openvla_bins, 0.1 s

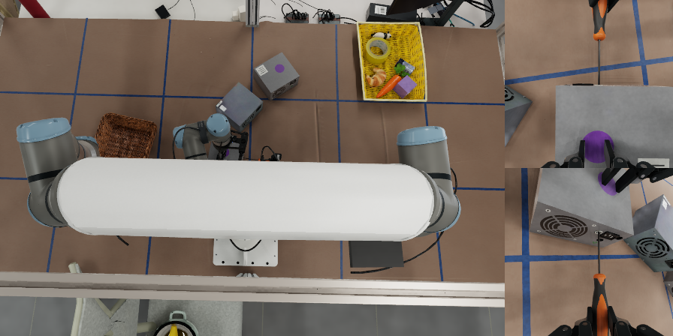R 78 -21 1615, -19 -33 92, 14 -94 -31, 24. L -117 -72 1596, -1 24 97, -18 95 -24, 27. Camera 1627, 1 -25 -97

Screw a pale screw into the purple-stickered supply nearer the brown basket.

128 128 128 116 126 128 1 128 128 128 128 128 128 79
